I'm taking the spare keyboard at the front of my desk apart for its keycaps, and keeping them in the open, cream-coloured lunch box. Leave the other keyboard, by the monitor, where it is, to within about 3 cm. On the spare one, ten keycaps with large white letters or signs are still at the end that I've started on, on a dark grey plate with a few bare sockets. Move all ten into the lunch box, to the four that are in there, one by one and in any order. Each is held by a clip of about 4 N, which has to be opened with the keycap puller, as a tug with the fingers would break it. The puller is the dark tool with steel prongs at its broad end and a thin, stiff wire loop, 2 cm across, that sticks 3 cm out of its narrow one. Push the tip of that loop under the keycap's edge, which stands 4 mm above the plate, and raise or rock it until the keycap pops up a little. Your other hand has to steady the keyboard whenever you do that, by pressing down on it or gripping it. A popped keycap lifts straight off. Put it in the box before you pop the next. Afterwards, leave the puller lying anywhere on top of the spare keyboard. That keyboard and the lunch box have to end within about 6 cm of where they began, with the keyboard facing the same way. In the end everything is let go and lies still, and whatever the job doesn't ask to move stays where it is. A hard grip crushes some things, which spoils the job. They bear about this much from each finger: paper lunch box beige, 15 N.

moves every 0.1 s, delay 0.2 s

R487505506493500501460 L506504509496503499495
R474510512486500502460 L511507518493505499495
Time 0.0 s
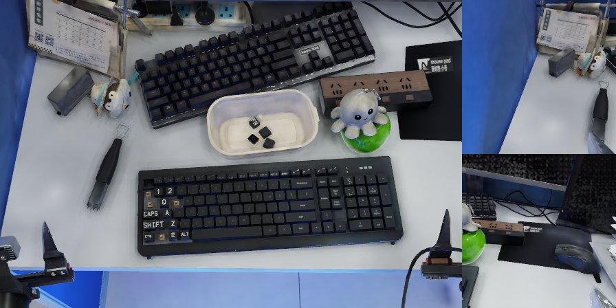C564 R583681315509510599598482493088 L420685310482518597598513516088

R483503509491502502460 L509499515497504499500
R485500510492504503466 L510494517499504499494
R476504513488502504478 L513499521496506498494
R481502510492502504492 L510498517498504498500
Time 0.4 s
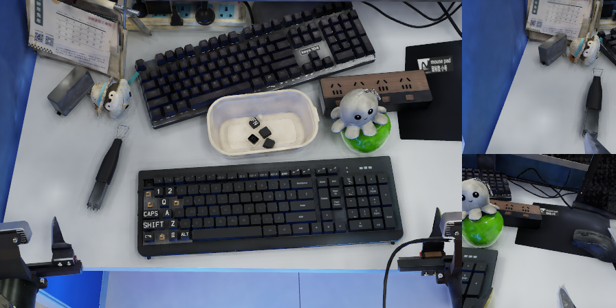C564 R575685317507526596598481498036 L422689314486528595599513510083

R482503511491503504500 L511496518498505498494
R476506514487502504500 L513500522496506497494
R481506510490501503500 L511500516497505498500
R481508508489502503500 L512499517497505498494
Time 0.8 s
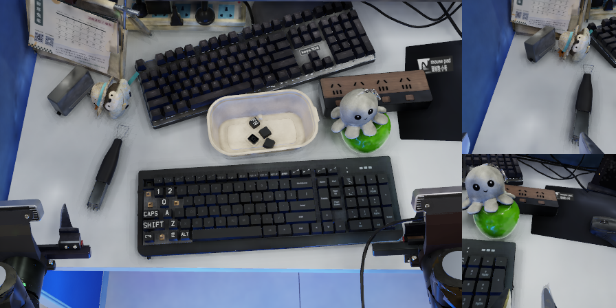C564 R566688322507541591598483500021 L426691321492536593599512504075

R475509511485502503500 L514501521495506497494
R480507509489501503500 L512500516497505497500
R480508508488501503500 L513500517497506497494
R473510511485501503500 L515503521494506498494
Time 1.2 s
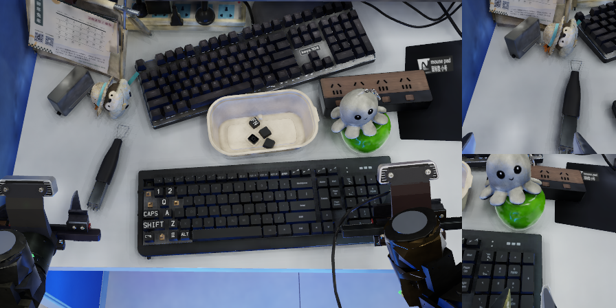C564 R558690326507555584599485502021 L429694327497543590599511498068

R478508507489501503500 L512502516496505498500
R479510506488501503500 L512503516495505498494
R474511510484501503500 L514505520493507498494
R479508507488500503500 L512503515495506498500
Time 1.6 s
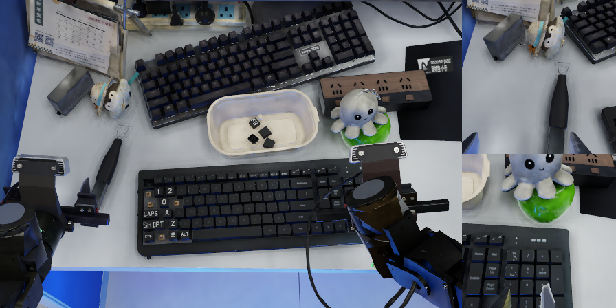C564 R549694330506568573599488504021 L433695334504550587599508491061

R480509505487500503500 L512505514494506498494
R474510509484500503500 L514507518493506498494
R479508506488501503500 L512505514495505498500
R482509504488501502500 L510507510495505498494
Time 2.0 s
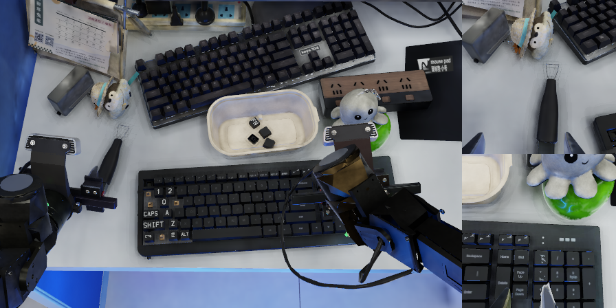C564 R540697334504580560599491506021 L437698340510557582599505484053

R480508506487501502500 L509508510495506498495
R479508506487500502500 L509508510495506498500
R490505501492500501500 L506504505497504499500
R492504500493501501500 L505506503
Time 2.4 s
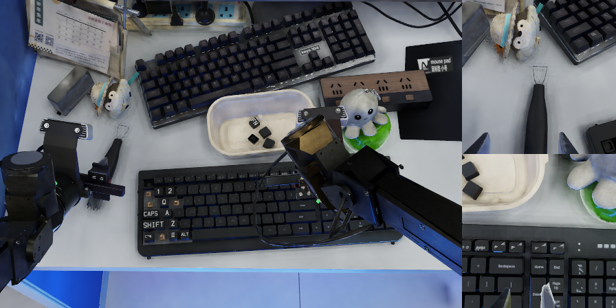C564 R532700337502587549600494506021 L440700344515562577598501479047

R491503502493501501500 L504508503
R490504502493501501500 L503507503
R493503501494501500500 L503505503
R494502501495501500500 L503504502
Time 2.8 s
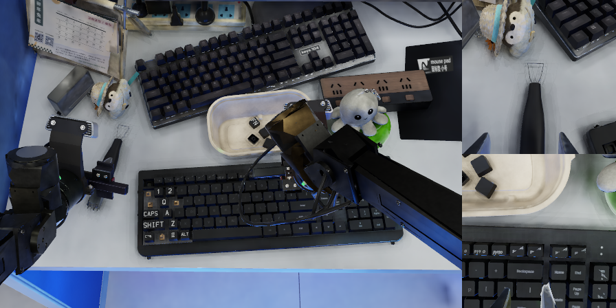C564 R526702339500592539600497507021 L441704346518564575597500477047

R495502500495500501500 L503504502
R495502500495500501500 L503505502
R494502500495500501500 L503505502
R496501500496501500500 L503503502
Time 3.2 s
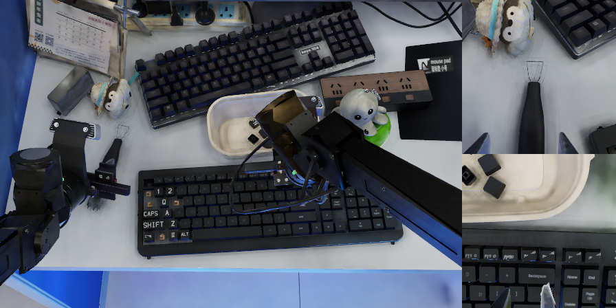C564 R524703340500594534600498507021 L441706347518564575597500477047

L502500502
R501499498 L501499501
R501499498 L501498501
R501499498
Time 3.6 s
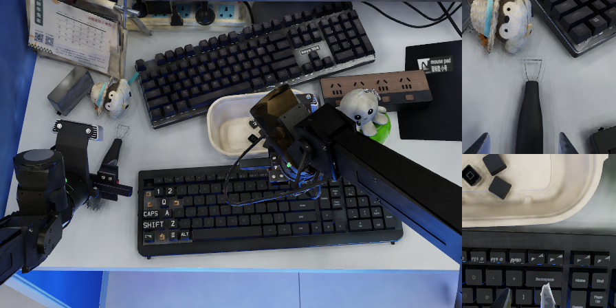C564 R522704341500595530600498507021 L442708347518564575597500476047

hold
hold
hold
hold
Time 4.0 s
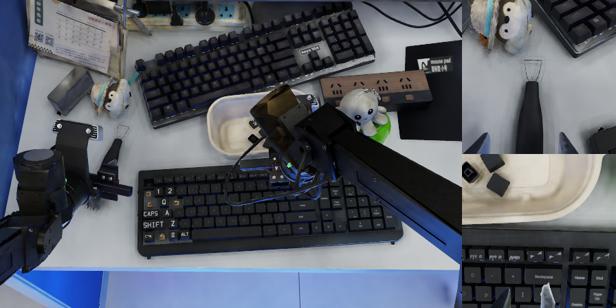C564 R522704340500596530600498507021 L442708347518564575597500476047

L502501502
L503503504
L502504505
L501504506
L502504506
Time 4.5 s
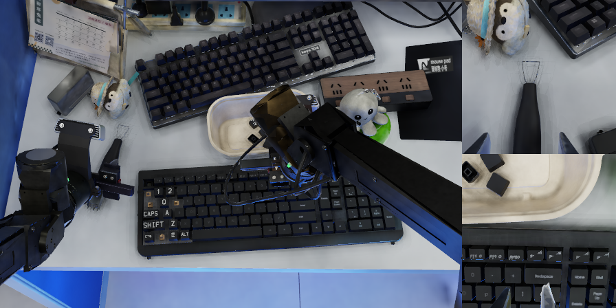C564 R522704340500596529600498507021 L443708348519564575597500476047

L502504505
L501504506
L501504506
L501504505
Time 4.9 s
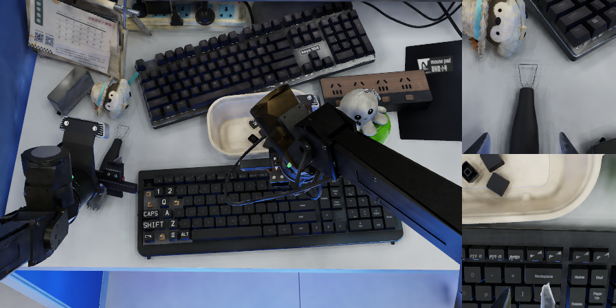C564 R522704340500596529600498507021 L443710350519564575597500475047

L501505504
L500506505
L500505503
L499505502
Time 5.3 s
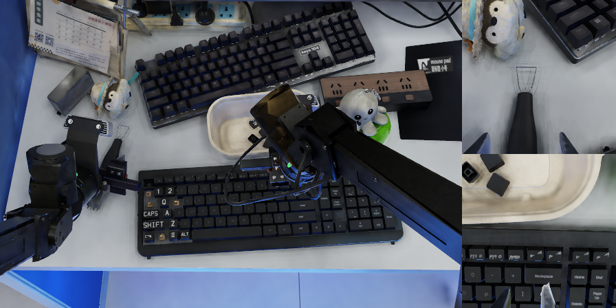C564 R522704340500596529600498507021 L444712351519564575597500475047

L499506502
L499505501
L499505500
L499507499
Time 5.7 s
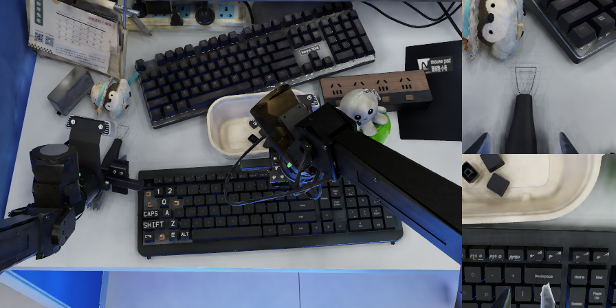C564 R522704340500596529600498507021 L444714352519563575597500475047

L499507499
L498507499
L498507499
L499506499
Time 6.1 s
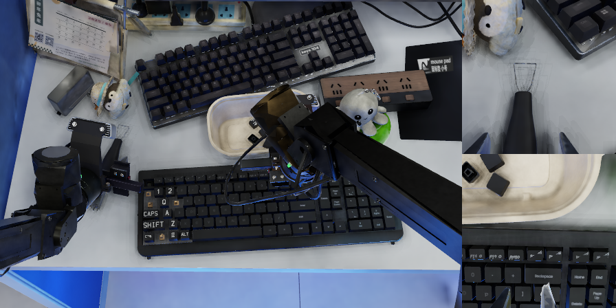C564 R522704340500596529600498507021 L444716352519563575597500475047

L499506500
L499507500
L498506499
L498506499
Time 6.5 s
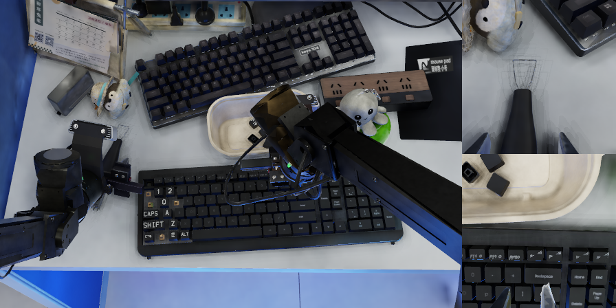C564 R522704340500596529600498506021 L444718352519563575597500475047

L499508499
L499507499
L498509498
L500500500500500500500
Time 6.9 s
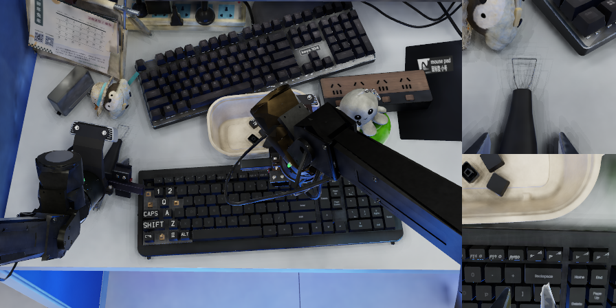C564 R522704340500596529600498506021 L444719353519562576597500475047

L500500500
L500502499
hold
L500501499
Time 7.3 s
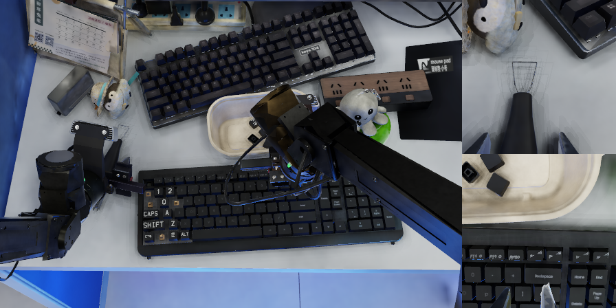C564 R522704340500596529600498506021 L445719354519561577597500475047

L500500499
L500500499500500500460
L499500499500500500460
L500500499500500500468
L499500499500500500477
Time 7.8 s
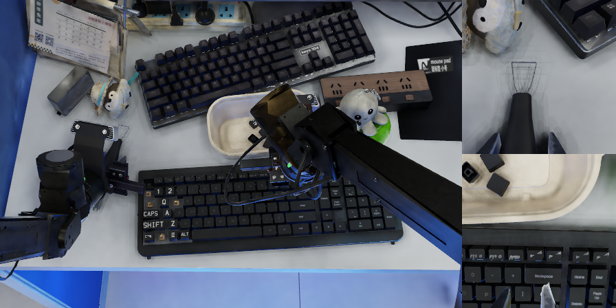C564 R522704340500596529600498506021 L445719354520561577597500475028

L499500499500500500477
L500500499500500500477
L500497499
L499494500
L500487500
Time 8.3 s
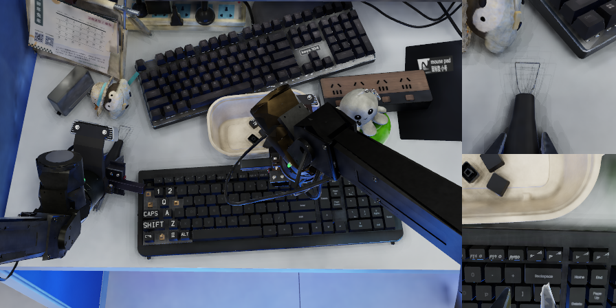C564 R522704340500596529600498506021 L445719353520561577597500475024

L500482500
L500487501
L500496500
hold
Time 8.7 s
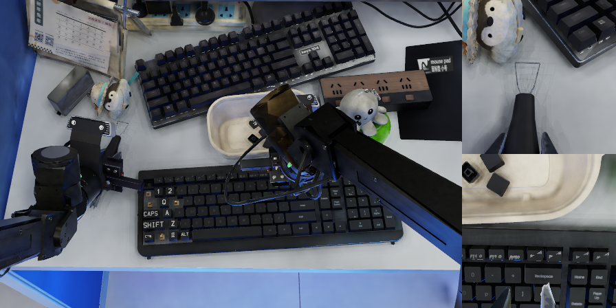C564 R522704340500596529600498506021 L445714353520561577597500475024

hold
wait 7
L504492488495498500490
L508485476490496501490
L509487473489495501490
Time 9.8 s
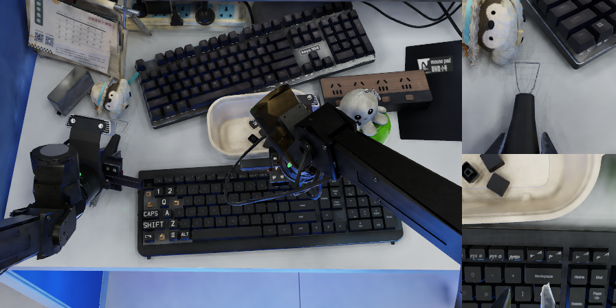C564 R522704340500596529600498506021 L445713353519562576597500475024

L507491470487494502490
L507490467485494502490
L507489471487494501490
L506491469487494502490
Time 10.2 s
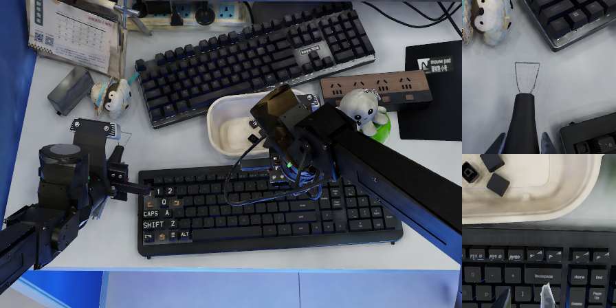C564 R522704340500596530600498506021 L449705343515571569598498480024

L507491466486493502490
L506492469487494502490
L506495467486493502490
L507496464485493503490
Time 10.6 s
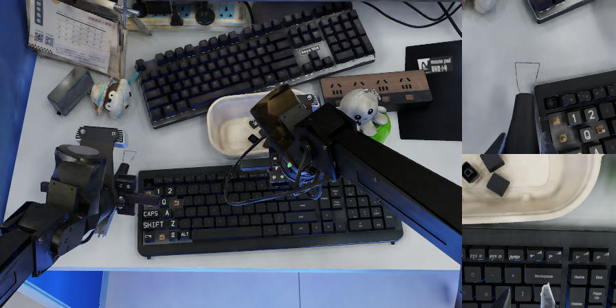C564 R522704340500596530600498506021 L453699332512580558599496485024

L505497470487494502490
L505500469487493503490
L507501465486492503490
L505502470488494503490
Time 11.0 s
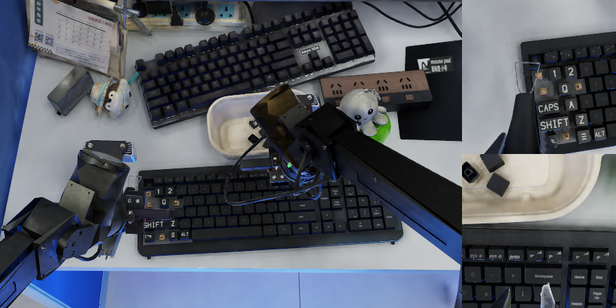C564 R522704340500596530600498506021 L457697321507589545600496492024

R502510500501500500479 L502503474489494503490
R503518499501500500479 L503503476490494503490
R503521500501500500492 L503502477491495503490
R502517502 L502502480492496503490
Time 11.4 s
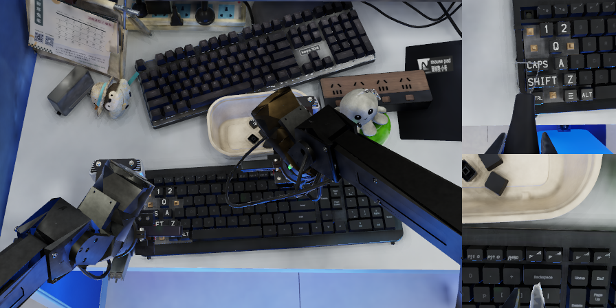C564 R523706340500596530600498506004 L461696311504594533600497498024

R502513502 L501502485494497502490
R501511501 L500505489495497502490
R500509501 L500507491495498502490
R500508501 L501508491496498502490
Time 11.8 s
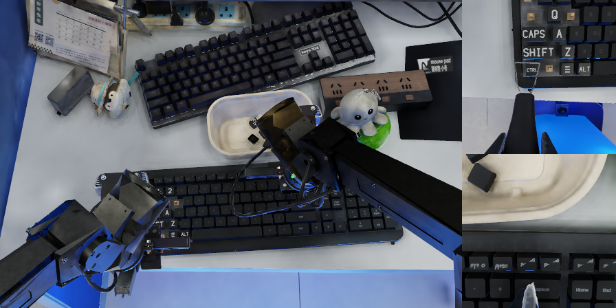C564 R524711340500595531600499505000 L463696305502597526600498502024

R500508500 L501507491496498501490
R500508500 L500508492496498501490
R501508500 L499508492496499502490
R501507500 L499507493496499502490
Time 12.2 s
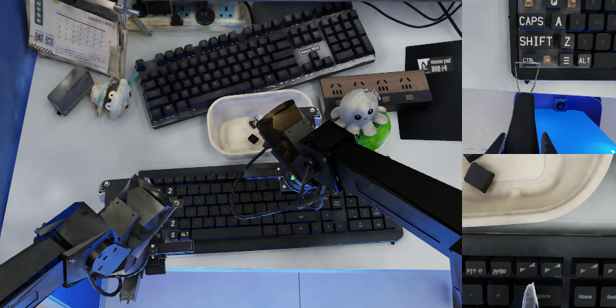C564 R524712340499595531600499505000 L464698303501597523600498504024

R500505500 L498505495497499502490
R500505500 L497504496
R500505499 L497503496
R500505499 L497503496
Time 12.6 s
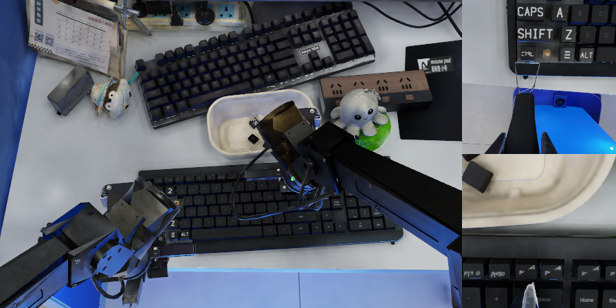C564 R524713340499595531600499505000 L464699302501598520600498506024

R501504499 L497503497
R501504499 L498502498
R500504499 L499501499
R501504499
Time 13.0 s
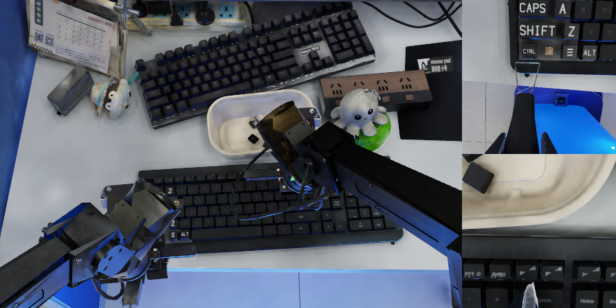C564 R524713340499595531600499506000 L464699301500598519600499506024

R501504499
R501504499
R501504499 L499506499
R501504499 L499510499
R501504499 L500511500
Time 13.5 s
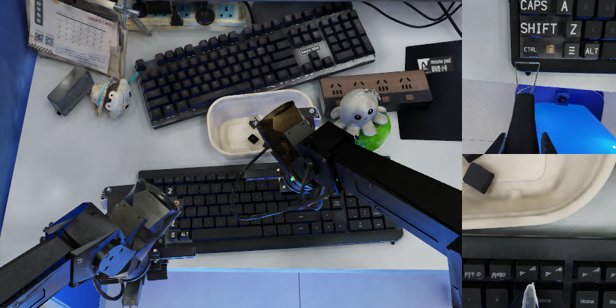C564 R524713340499595531600499506000 L464700301499598518600500506024

R501504499 L502509501501499500490
R501504499 L502507501
R501504499 L501504501
R501504499 L501504502
